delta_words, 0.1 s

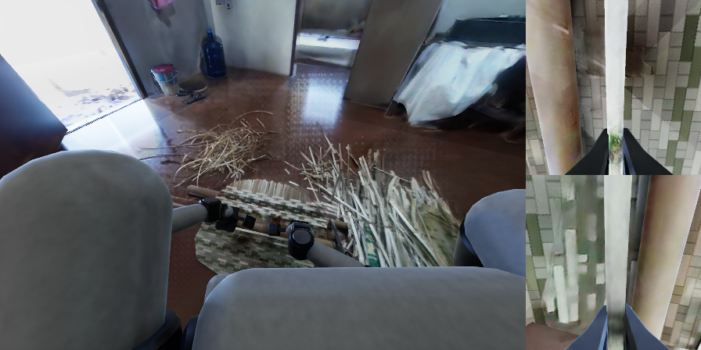R 127 685 305, 7 99 14, 21 -15 97, 10. L -136 693 370, 6 100 6, -25 7 -97, 9. Base. Camera 776, -1 71 70, 100 1 0

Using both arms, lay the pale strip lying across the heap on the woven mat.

R left 15 down 15 near 6 tipaway 0 close 4 L left 15 down 16 near 5 tipaway 0 close 4 B500500500
